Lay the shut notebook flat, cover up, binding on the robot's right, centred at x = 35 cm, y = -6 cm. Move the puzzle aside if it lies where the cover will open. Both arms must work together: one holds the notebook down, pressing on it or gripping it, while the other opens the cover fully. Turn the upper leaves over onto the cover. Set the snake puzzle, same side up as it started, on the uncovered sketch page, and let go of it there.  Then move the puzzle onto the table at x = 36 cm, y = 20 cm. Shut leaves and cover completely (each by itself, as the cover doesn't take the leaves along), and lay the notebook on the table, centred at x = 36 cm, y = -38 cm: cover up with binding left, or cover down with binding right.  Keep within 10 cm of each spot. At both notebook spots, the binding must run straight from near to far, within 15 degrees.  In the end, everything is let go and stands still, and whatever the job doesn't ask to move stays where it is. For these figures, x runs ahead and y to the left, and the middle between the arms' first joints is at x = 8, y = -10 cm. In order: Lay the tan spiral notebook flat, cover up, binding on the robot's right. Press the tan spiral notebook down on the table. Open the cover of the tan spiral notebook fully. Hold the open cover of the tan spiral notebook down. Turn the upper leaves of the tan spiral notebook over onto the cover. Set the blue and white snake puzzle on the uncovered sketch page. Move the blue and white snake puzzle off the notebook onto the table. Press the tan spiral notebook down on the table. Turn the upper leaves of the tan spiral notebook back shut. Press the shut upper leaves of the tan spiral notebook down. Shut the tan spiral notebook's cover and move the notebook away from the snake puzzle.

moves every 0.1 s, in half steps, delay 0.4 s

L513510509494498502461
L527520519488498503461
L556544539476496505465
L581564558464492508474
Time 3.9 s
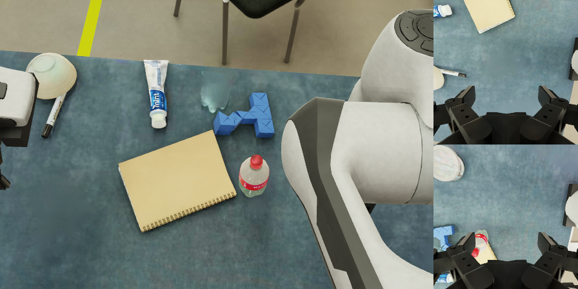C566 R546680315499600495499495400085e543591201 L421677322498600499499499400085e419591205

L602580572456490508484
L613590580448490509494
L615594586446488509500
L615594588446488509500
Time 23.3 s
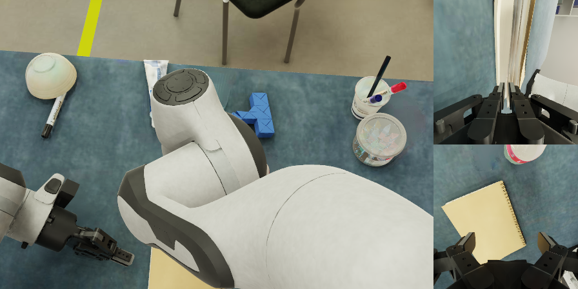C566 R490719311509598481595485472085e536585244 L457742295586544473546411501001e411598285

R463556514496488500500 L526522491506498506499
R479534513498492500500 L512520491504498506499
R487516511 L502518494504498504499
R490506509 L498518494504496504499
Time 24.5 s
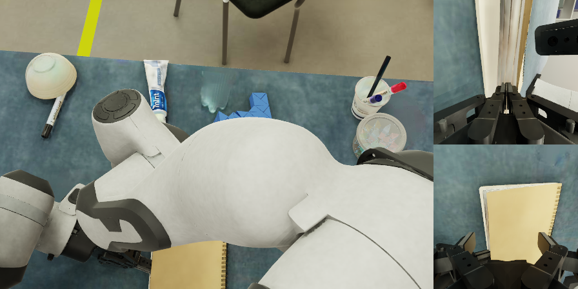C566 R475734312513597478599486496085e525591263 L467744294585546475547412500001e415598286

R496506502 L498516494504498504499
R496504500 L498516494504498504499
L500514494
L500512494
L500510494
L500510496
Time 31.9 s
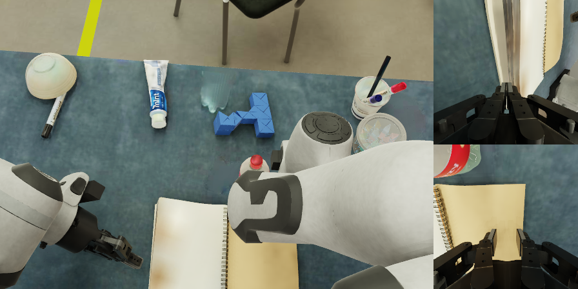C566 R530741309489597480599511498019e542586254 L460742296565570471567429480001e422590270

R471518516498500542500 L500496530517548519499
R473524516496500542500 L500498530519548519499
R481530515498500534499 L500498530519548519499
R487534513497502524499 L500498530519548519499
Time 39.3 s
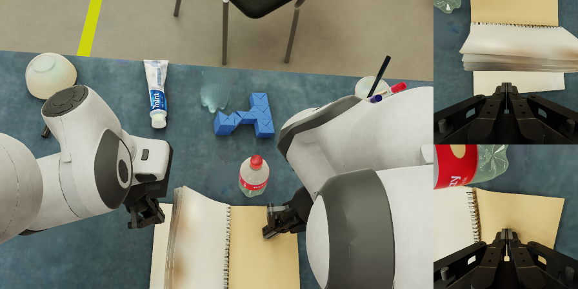C566 R523747312445582482583555497001e542591270 L473731314530593478492480402002e428585255

R502530500498498494499 L517470487502502492499
R502530500498498494499 L517470487500502492499
R502530500498498494499 L519470487500502494499
R502530500498498494499 L519470489500500494499
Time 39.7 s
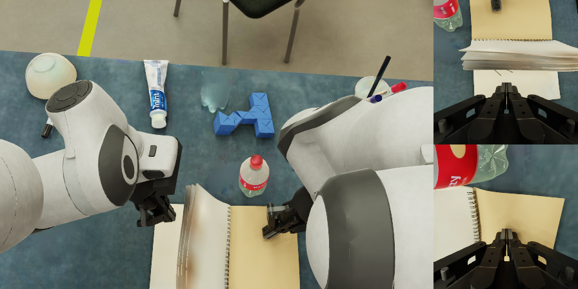C566 R523747312445582482583555497001e542591271 L476727314533592478491480402002e428585252

R502530500498498494499 L519470489
R502530500498498494499 L513474487
R502530500498498494499 L509478487
R502530500498498494499 L505482488
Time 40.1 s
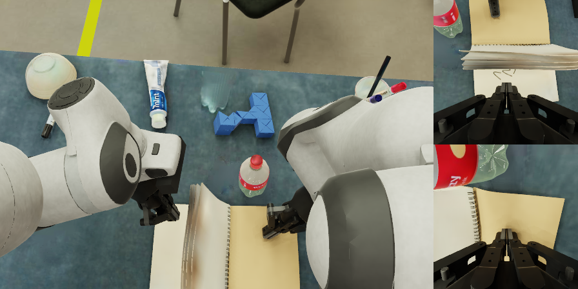C566 R523747312445582482583555497001e542591271 L478725314534591478489480403002e428585251

R502530500498498494499 L503482488
R502530500498498494499 L503484488
R502530500498498494499 L503484488
R502530500498498494499 L503484488
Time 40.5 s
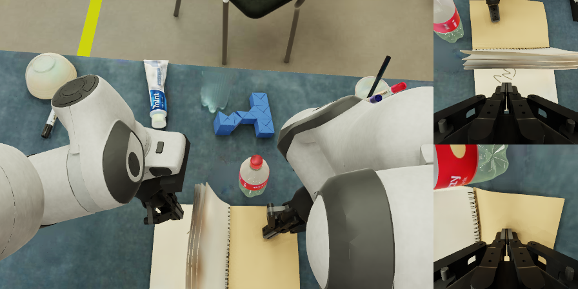C566 R523747312445582482583555497001e542591271 L480724314534591478489481403002e428584250

R502530500498498494499 L503484488
R502530500498498494499 L503484488
R502530500498498494499 L503484488
R502530500498498494499 L499490490
R502530500498498494499 L496496492
R502530500498498494499 L492500492
R502530500498498494499 L492504492
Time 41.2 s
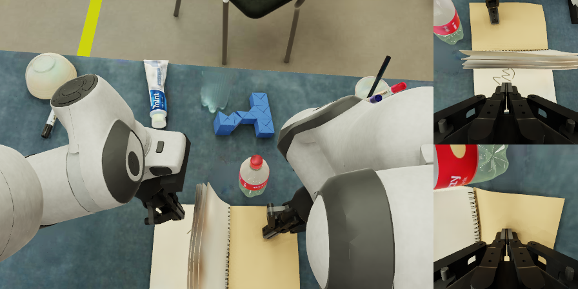C566 R523747312445582482583555497001e542591271 L481723314535591477489480403002e428584249

R502530500498498494499 L492504492
R502530500498498494499 L492504492
R502530500498498494499 L492504494
R502530500498498494499 L492504494
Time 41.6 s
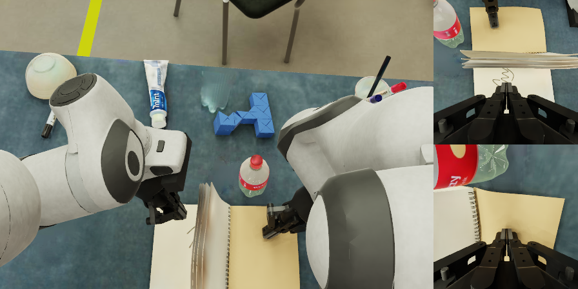C566 R523747312445582482583555497001e542591271 L481722313536591478489480403002e428584247

R502530500498498494499 L492504494
R502530500498498494499 L492504494
R502530500498498494499 L492504494
R502530500498498494499 L492502494
R502530500498498494499 L494502496
R502530500498498494499 L496500498
R502530500498498494499
R502530500498498494499
R502530500498498494499
R502530500498498494499
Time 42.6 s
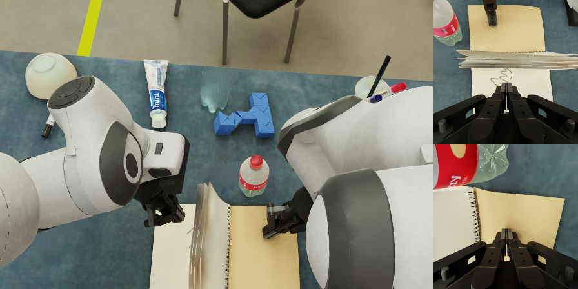C566 R523747312445582482583555497001e542591271 L480722312536591477490480403002e428584247

R508512500498498498499 L514494503
R514496499498498502499 L528486502
R522456501499498512499 L548480503
R528418502499498522499 L564474506
R508388504500500534499 L578474506500498496499
R486368505502502540499 L586478505500498492499
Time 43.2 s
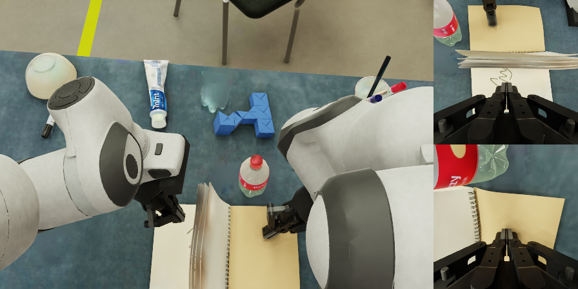C566 R523747312445581482583556497001e543591270 L481722312536591478489480403002e428584246

R472382500504500536499 L586488505497498490499
R468404494504498528499 L587500507498498492499
R479440487503496516499 L581510510498498492499
R491468484500498508499 L579518512498496492499
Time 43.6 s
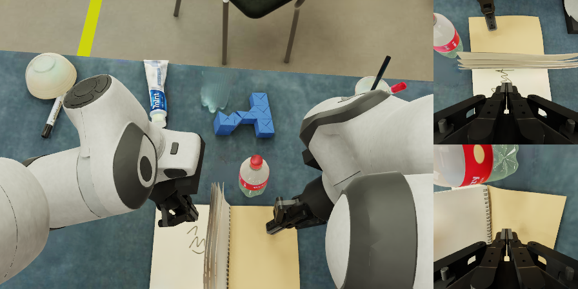C566 R523735313433571481573568496001e546589266 L490718312537590479488482402002e429584245

R501486484 L537520512496496500499
R505494484 L497516512498498506499
R505496486 L447512515497494516540
R505496486 L407508517497490526540
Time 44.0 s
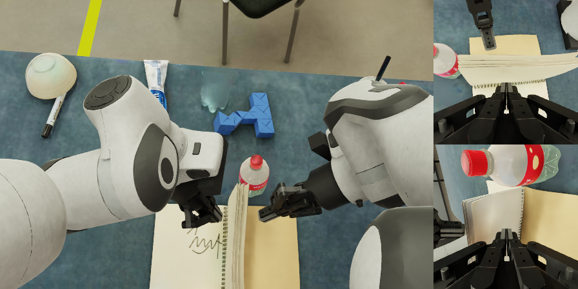C566 R519724314425563482564577498001e548587259 L499716311541589479487482402002e430584246

R521508487 L389506516494472530540
R537520486 L386504510490454533540
R557544487 L390502506488442533537
R569564486 L394504504486438533529
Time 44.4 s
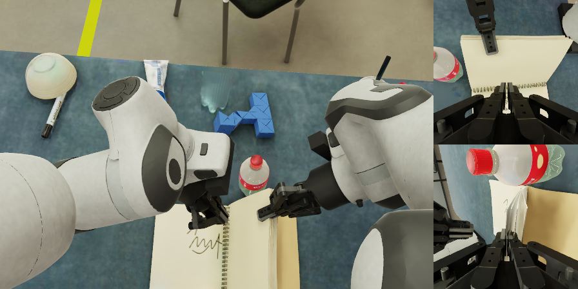C566 R519724314424563482564577498001e548587259 L497718312538590478490481402014e430584247

R571582488 L396504506486436533519
R568594492496496502499 L398506508486434533510
R556592497496494504499 L398506510484434531500
R546588501496494508499 L398506510484434531500
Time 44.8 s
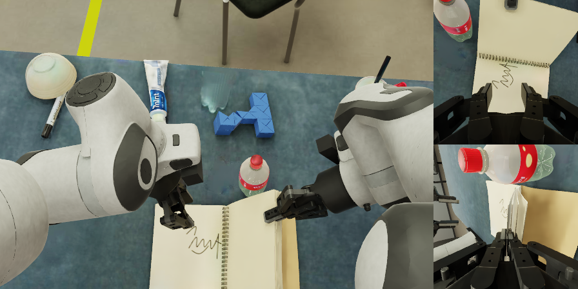C566 R524727313424562484563577498001e549588262 L481719314530594481518475405050e429584243

R538574504497496512499 L398508510484434531500
R536564506497498514499 L398508512486432533500
R542546508497498510499 L400508512486432533500
R548532507498500506499 L402508511486434533500
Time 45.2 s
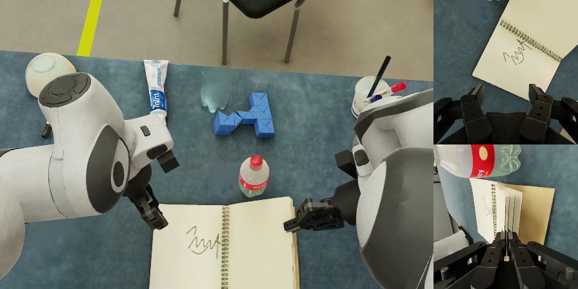C566 R533738311423561483562578499001e552593273 L467720315522596483551473418060e428584240

R554520507 L412506509486442529500
R556510503 L424504508487448525500
R554482499497496488540 L450504507491466519500
R550458495497496478540 L472502508495482512500
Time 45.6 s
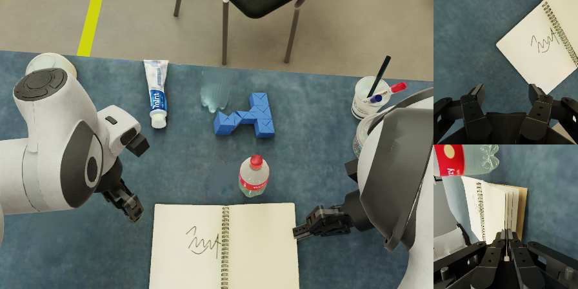C566 R538745311419557483558582498001e555600283 L452722317514597482579478443060e428584240

R542422496494496460540 L488502507496492508500
R536392498495498444540 L494500506498496506500
R509400524491510448539 L494500506
R482416545492524458530 L494500506
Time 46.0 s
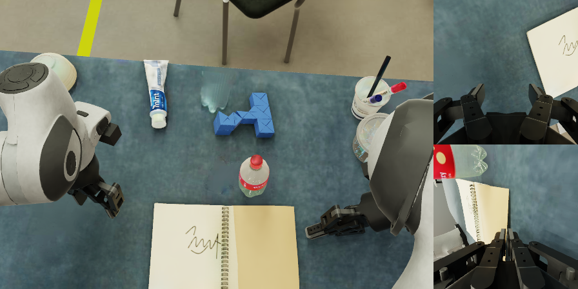C566 R546745311420558483559581499013e557599281 L444722317510597480591483462060e428584240

R466450572486542465521 L494500506
R467482586478552465513 L494500506
R462502602474560463505 L496500506
R456508617472564463500 L500500506
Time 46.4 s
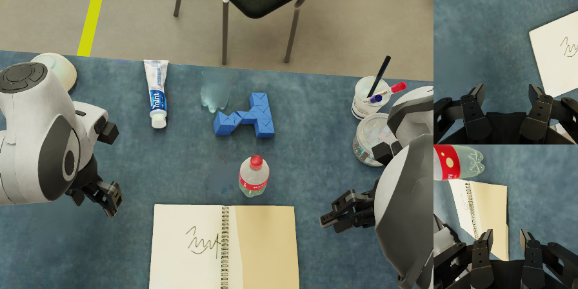C566 R550732316433572482574567494047e554591269 L443722317510597480592483464060e428584240

R451508625472566465500 L502500506
R447508629472568465500 L504500506
R441512627474568465500 L504502504
R435516624474568465500 L504504502
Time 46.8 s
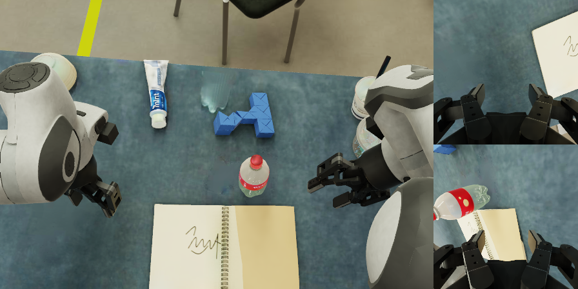C566 R546729329442581491578553467060e550588263 L442722317507598480592486464060e428584240

R426518618474568467500 L504504500
R420518615472568465500 L504504500
R416518611472568465500 L504504500
R412518611474568463500 L504504500
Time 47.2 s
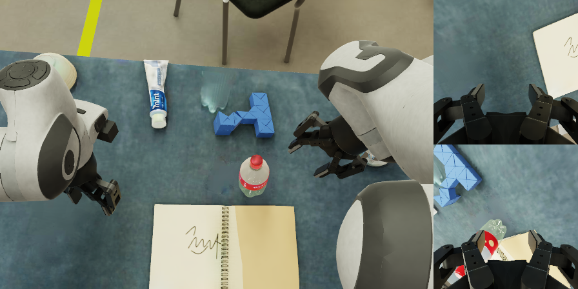C566 R537728346453588497569535437060e545590266 L442722318507598480592486464060e427584240

R416520605476568463500 L504504500
R421524599476568463500 L504502500
R442540579484550471500
R461554564491532480500
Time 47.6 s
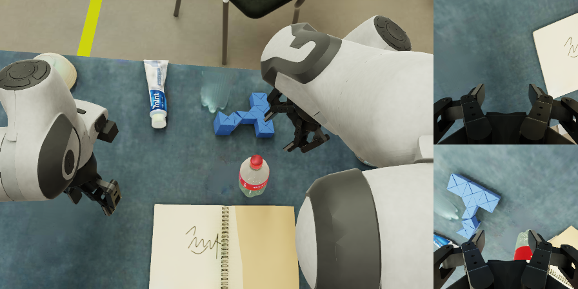C566 R524728360465594497548515413060e538593273 L442722318507598480592486464060e427584241

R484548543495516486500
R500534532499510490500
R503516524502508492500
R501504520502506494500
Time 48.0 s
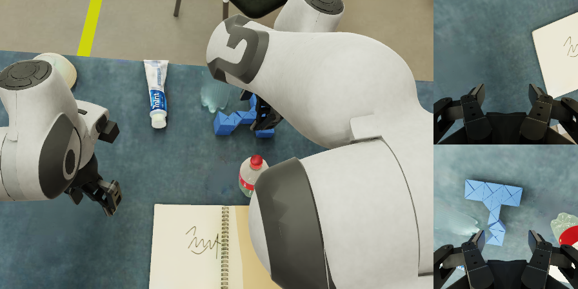C566 R512731370476597495525501403060e531598279 L443723317507598479592485464060e427584241

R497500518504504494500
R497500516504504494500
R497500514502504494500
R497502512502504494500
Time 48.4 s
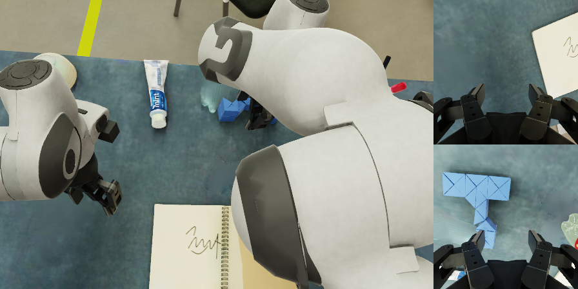C566 R513735372478597494523499403060e528601283 L443722318507598479592485464060e427584241

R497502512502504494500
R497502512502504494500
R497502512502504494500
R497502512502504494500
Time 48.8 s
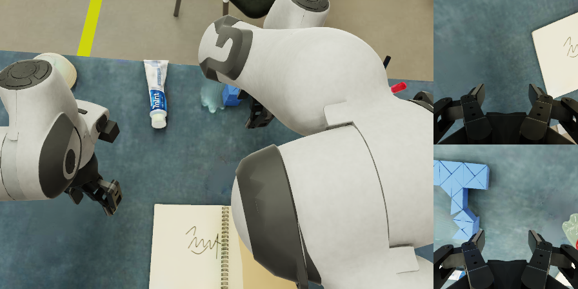C566 R513735373478597494522499403060e528601283 L443722318507598479592485464060e427584241

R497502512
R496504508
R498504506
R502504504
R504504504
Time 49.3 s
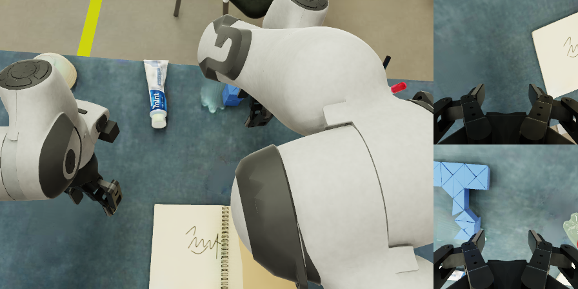C566 R513735373479598494521499402060e528601284 L443722318507598479592485464060e427584241

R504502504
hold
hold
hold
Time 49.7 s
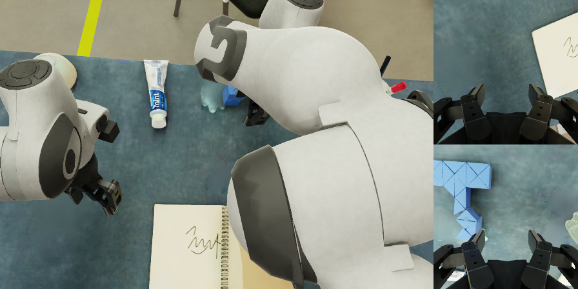C566 R512735374479598495521499402060e527602284 L443722318507598479592485464060e427584241

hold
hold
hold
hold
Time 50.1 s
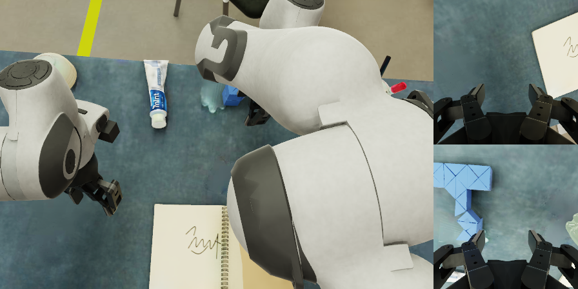C566 R513735374480598495521499402060e527602284 L443722318507598479592485464060e427584241

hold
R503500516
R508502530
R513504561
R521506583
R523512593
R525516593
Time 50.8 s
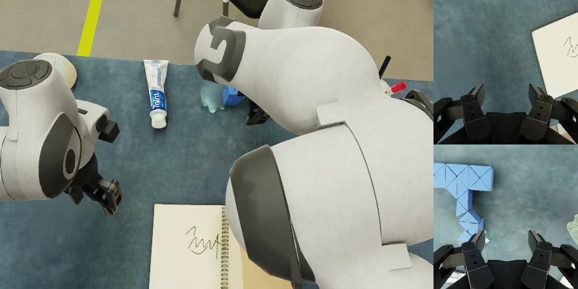C566 R513735376480598496521500402060e527603285 L443722318507598479592485464060e427584241

R518532569494500504500
R510546543494500504500
R501556520494498504500
R492560506494498506500
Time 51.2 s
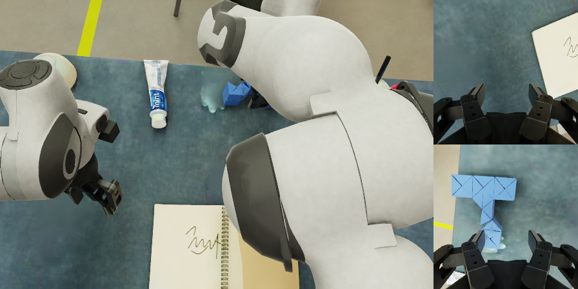C566 R516736387481598498520502402060e526608290 L443722318507598479592485464060e427584241

R490554503496498506500
R490548507498498508500
R492530508500500508460
R493514510503500510460
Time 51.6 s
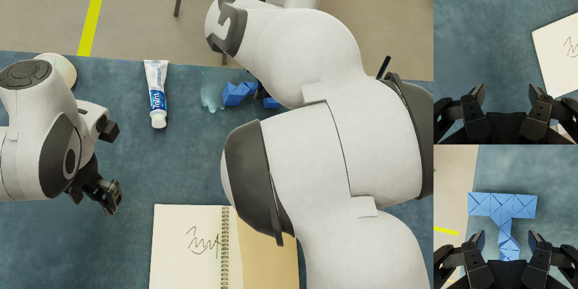C566 R518743392483598496520499402060e526614296 L443722318507598479592485464060e427584241

R492502508503500510460
R492496508503500510460
R492494506503500510461
R492496504501500510470
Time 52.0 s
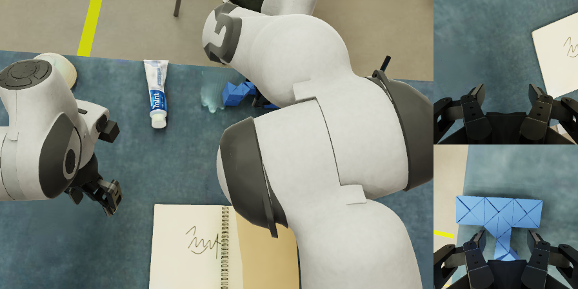C566 R518749392484599495520498402048e525618299 L443722318507598479592485464060e427584241

R492498502501500510478
R492498502501500510478
R492498502501500510478
R492498502501500510490
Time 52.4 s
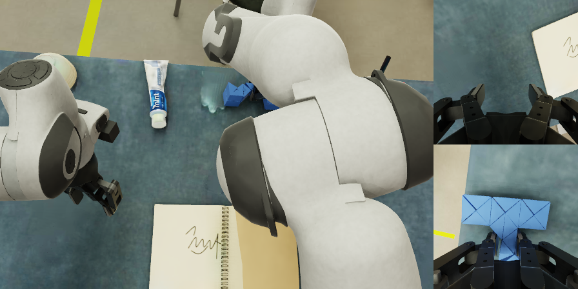C566 R518749392484599495520498402022e525618299 L443722318508597479592485464060e427584241

R492498502501500510490
R494498502500498508490
R496498500500498506490
hold
R498498498
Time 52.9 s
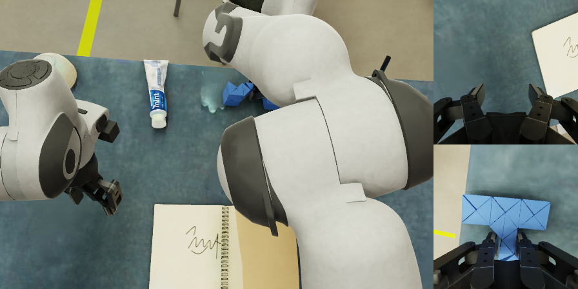C566 R517749393482598495519499402022e526618299 L443722318508597479592485464060e427584241

R498498496
R498498496
R498498496
R498498496
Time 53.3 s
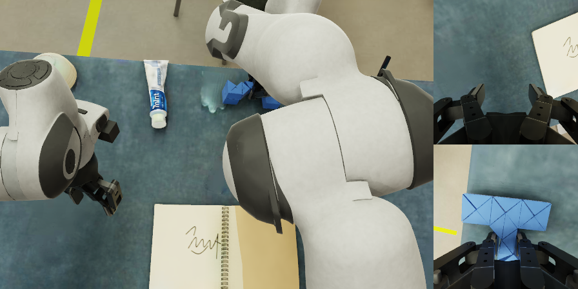C566 R517749393481598496519500402021e527618300 L443722318508597479592485464060e427584241

R498498496
R498498496
R498498496
R498498496
R498498496
